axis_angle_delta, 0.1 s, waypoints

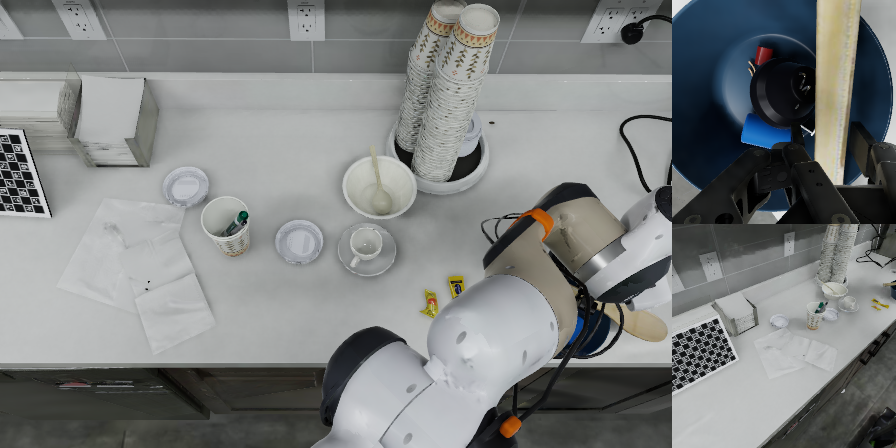R 487 -530 79, 0 1 -100, 87 -49 -1, 37. Camera 122 -73 1075, 46 -1 -89, 0 -100 1

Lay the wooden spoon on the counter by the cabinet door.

position: 0.1 0.0 0.0; rotation: -0.54 -0.34 0.77 0.6; gripper: 0.0
